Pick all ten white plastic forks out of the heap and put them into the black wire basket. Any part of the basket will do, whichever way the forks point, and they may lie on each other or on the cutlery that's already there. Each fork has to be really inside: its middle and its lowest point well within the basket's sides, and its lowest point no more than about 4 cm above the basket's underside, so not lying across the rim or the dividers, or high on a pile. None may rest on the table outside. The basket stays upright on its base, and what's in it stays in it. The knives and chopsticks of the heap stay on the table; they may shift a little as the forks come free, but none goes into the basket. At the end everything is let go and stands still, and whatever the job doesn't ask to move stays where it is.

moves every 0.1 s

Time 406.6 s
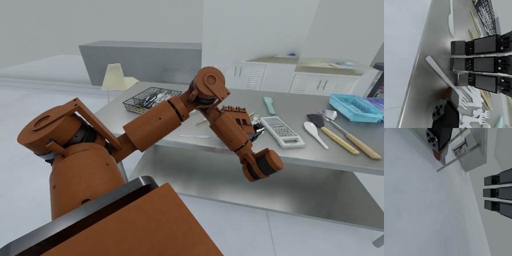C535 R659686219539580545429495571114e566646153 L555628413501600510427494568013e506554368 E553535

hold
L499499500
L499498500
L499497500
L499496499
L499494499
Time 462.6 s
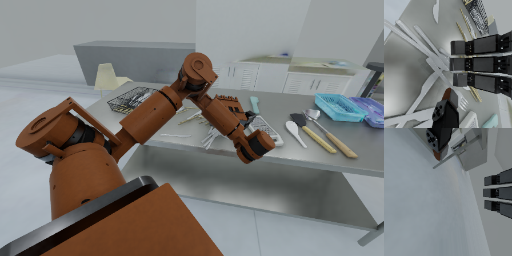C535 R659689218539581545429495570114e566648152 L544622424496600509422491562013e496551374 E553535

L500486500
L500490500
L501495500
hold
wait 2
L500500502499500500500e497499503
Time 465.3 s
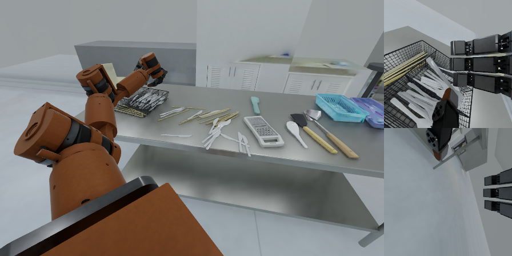C535 R659689219539581545429495570114e566648152 L420603516461587469412475541013e414574396 E553535

L467505501499498502500e489507496
L488502500e495503498
hold
hold
hold
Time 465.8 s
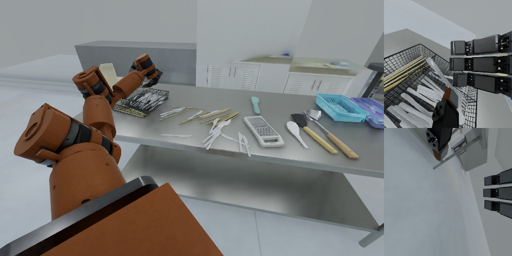C535 R659689218539581545429495570114e566648152 L415604516460586468412474540013e411576395 E553535

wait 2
L501506500
L501512500
L500514500
L500513500
L500512500e500491500
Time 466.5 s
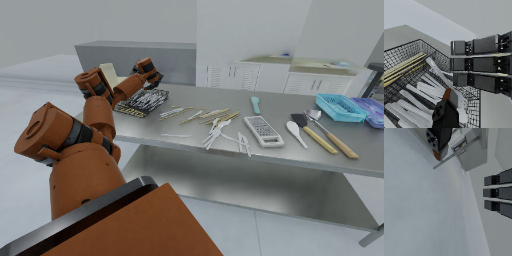C535 R659689218539581545429495570114e566648152 L415610516460586469412474540013e411576394 E553535

L500512500e500489501
L498511499
L500508500
L500503500500500501513
L500501500500500501513
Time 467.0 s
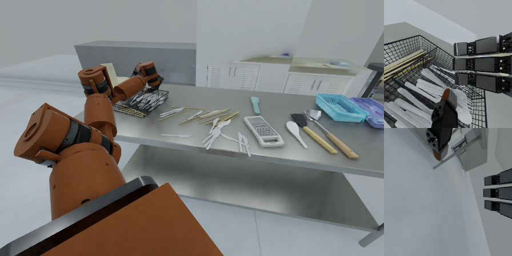C535 R659689218539581545429495570114e566648152 L416614516460586469412474541024e411574395 E553535

hold
hold
hold
hold
L500494500
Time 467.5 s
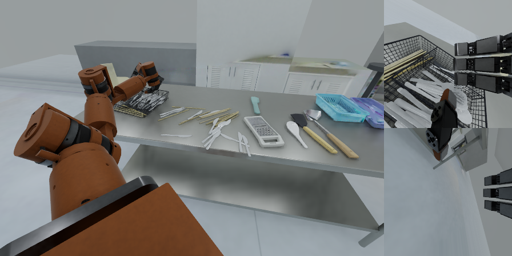C535 R659689218539581545429495570114e566648152 L416613516459586469413473541025e412574395 E553535

L500488500
L501486500
L500486500e499491500
L500486500e499491500
L501488500
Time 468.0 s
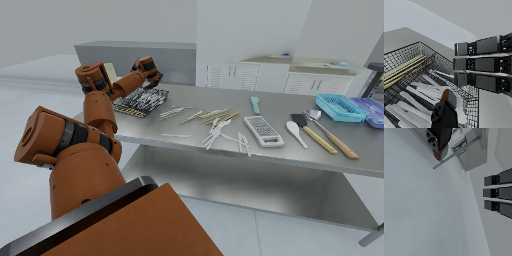C535 R659689218539581545429495570114e566648152 L415606516459586469413473540025e411571395 E553535

L501495500
hold
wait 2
L502500500e500500500
L509500500501501499500e501498500
L518500500503502499500e501495501
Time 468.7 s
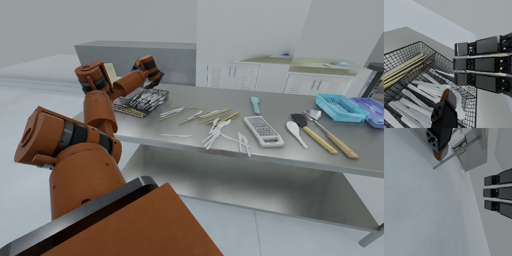C535 R659689219539581545429495570114e566648152 L418606516460587470413474541025e412570395 E553535

L527500499503503498500e503493501
L535499497504504498500e504491501
L540501495505505497500e505489501
L543502493505506497500e505487501
L545504490505507497500e506486501
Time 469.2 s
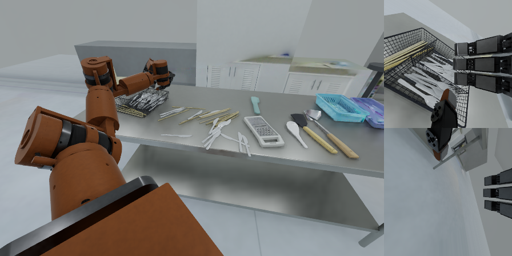C535 R659689218539581545429495570114e566648152 L439607513464591481415476547025e414564396 E553535

L545506488506507496500e507484501
L545508485506508495500e508482501
L541510481505508495500e507481500
L537511478505508496500e508481499
L532512477504508495500e508480499
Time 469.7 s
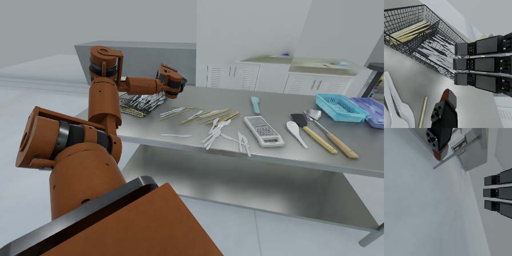C535 R659689218539581545429495570114e566648152 L462613503472596495420480556025e418555396 E553535

L526512476504508494500e507479498
L521513473503508495500e507480497
L515511474502507494500e507480497
L511510474502506494500e507481496
L506508475502506495500e507482496
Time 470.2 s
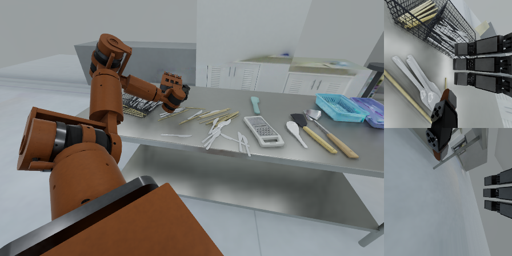C535 R659689218539581545429495570114e566648152 L471619489484599503426486566025e422544394 E553535

L503508476501505495500e505483496
L501506479500504495500e505485496
L499503482500504496500e504487496
L497502485500503497500e503490496
L498501489500502498500e502493498
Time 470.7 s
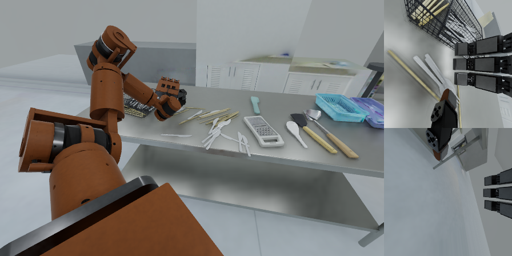C535 R659689218539581545429495570114e566648152 L471622479492600504430492571025e424537392 E553535

L499501494e502497499
L499500498e501499500
hold
hold
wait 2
L500504502502503498500
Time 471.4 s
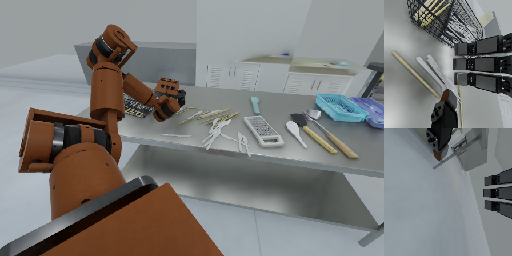C535 R659689218539581545429495570114e566648152 L471622478494600505431492572025e424537392 E553535

L499508503503507496500
L498509504503508496500
L497509505503507496500
L499511503502504498500
L499514500
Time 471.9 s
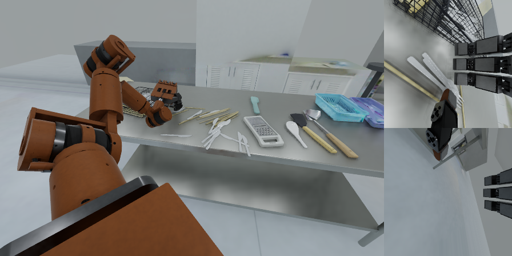C535 R659689219539581545429495570114e566648152 L470627480501600509438493578025e419543393 E553535

L499511500
L500507500
L500505500500500500494
L499504500500500500494
L500502500500500500496
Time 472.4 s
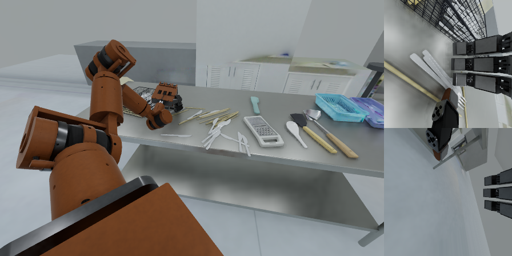C535 R659689218539581545429495570114e566648152 L471629480502599510438493578016e419546394 E553535

L500502500500500500494
hold
Le504497500
L499500500e505496500
L499499500
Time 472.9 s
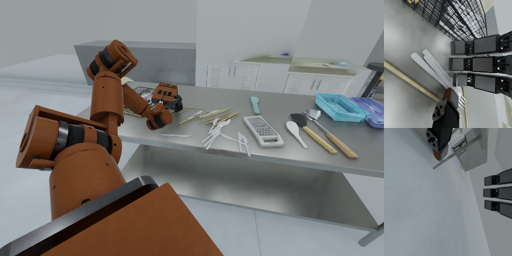C535 R659689218539581545429495570114e566648152 L471629480502599510438493578013e420546394 E553535

hold
L500498500
L499498500
L500498500
hold
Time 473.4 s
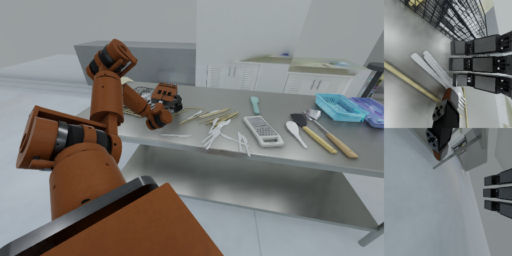C535 R659689218539581545429495570114e566648152 L470629480501599510438493578013e420545394 E553535

L500499499
L499498500
L500497500
L500498500
L500498500
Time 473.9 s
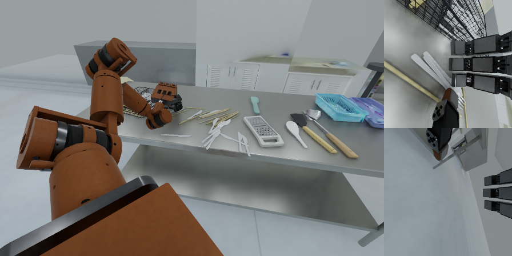C535 R659689218539581545429495570114e566648152 L470628480501600510438493578013e420544393 E553535

L500497500
L500496500
L500494500
L500493500
L500489501e507486497
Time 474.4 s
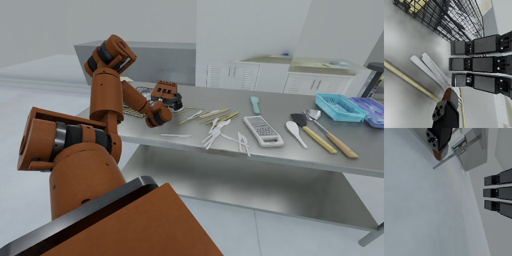C535 R659689218539581545429495570114e566648152 L470625480501600510438493578012e420541392 E553535

L500487500e507484496
L500486500
L500485500
L500485501
L500489501
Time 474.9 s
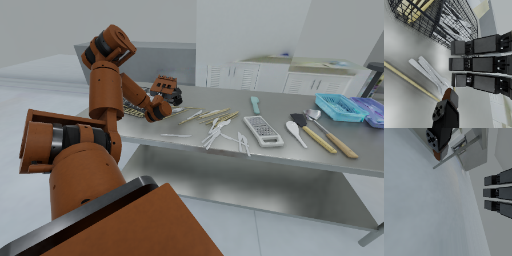C535 R659689218539581545429495570114e566648152 L470618480501600510438493578012e422535390 E553535

L500495500
hold
hold
hold
L503504504502501504513
L505507508505502507513
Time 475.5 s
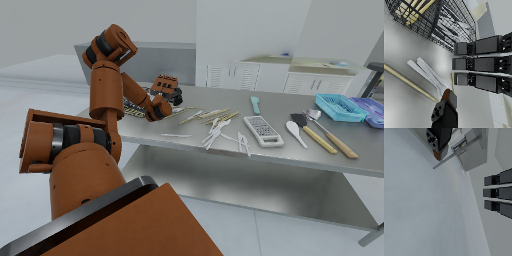C535 R659689219539581545429495570114e566648152 L470619481497599512439489578024e423535391 E553535

L506509509507503508500
L504506505504502505500
L505506505504502505500
L506507508506503508500
L506509508506503509500
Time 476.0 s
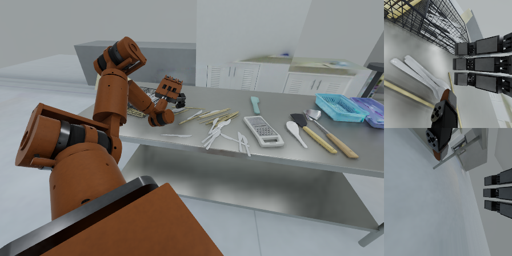C535 R659689218539581545429495570114e566648152 L473622485485596522445473579025e428542394 E553535

L504507505504501505500
L502508501
L500513500
L500511500
L500507500
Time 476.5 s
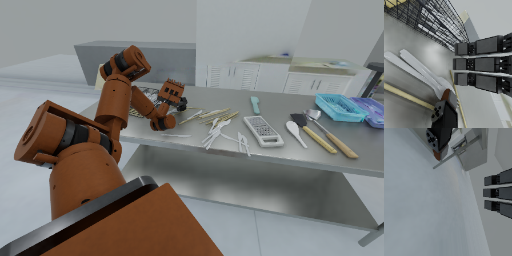C535 R659689218539581545429495570114e566648152 L474626486483595525446470579025e430547396 E553535

L500506500
L503504495
L507501490
L509501488
L509501488
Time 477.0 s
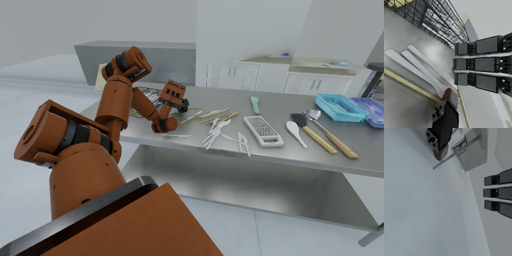C535 R659689218539581545429495570114e566648152 L476627483482595526446468578025e431548396 E553535

L506501492
L506501492
L508500490
L509501489
L509501488
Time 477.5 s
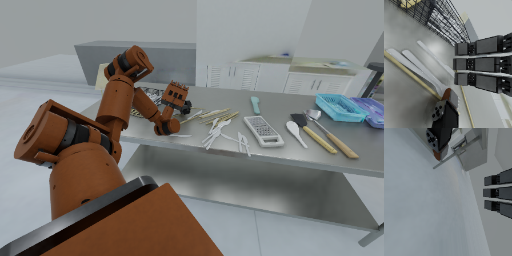C535 R659689218539581545429495570114e566648152 L480627478482595526446468578025e433548396 E553535

L506501491
L499501501e505497499
L493501509e502497499
L492500511
L491501511
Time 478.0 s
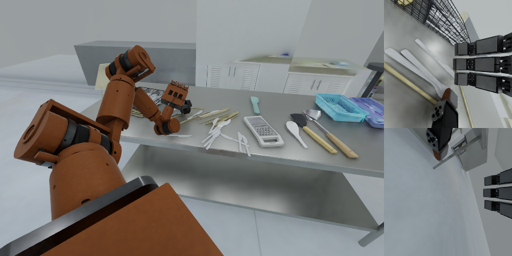C535 R659689218539581545429495570114e566648152 L480627480484595526447469579025e434547396 E553535

L491501511
L495500506
L499500502
L500495500
L500489500
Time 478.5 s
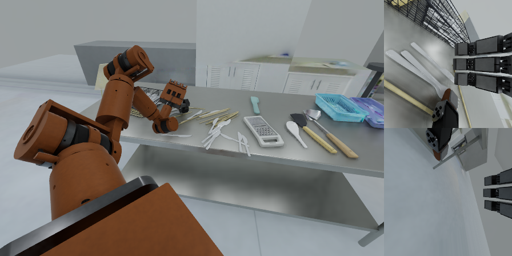C535 R659689218539581545429495570114e566648152 L478626482483595525446470579025e433546396 E553535

L500491500
L498495495498500498500
L495499489495499496500
L495499487495498495500
L495499487495498494500
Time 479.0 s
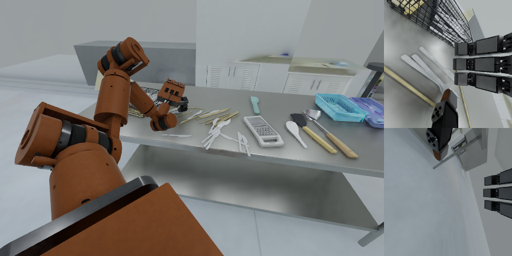C535 R659689218539581545429495570114e566648152 L476625478487597520445476580025e430542394 E553535

L497500493497499497500
L497499494497499497500
L496499490496499496500
L495499490496498496500e501491497
L496499491497498496500e502491497
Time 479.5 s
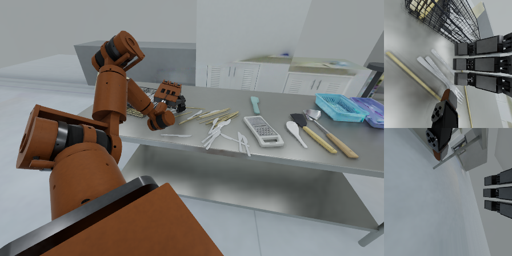C535 R659689218539581545429495570114e566648152 L474625472494599512440487579025e427537393 E553535

L496500492497499497500
L498500495498499498500
L499493498
L500488499
L500486500
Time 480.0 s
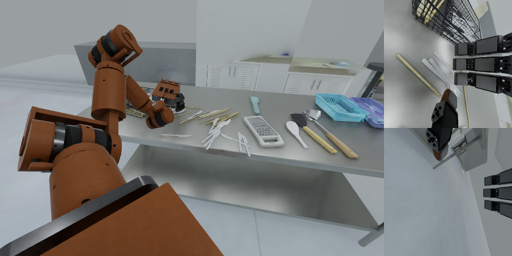C535 R659689218539581545429495570114e566648152 L473621470497599510439490579025e427533391 E553535

L500485501
L500485501
L500490500e507488495
L500497500e507494498
hold
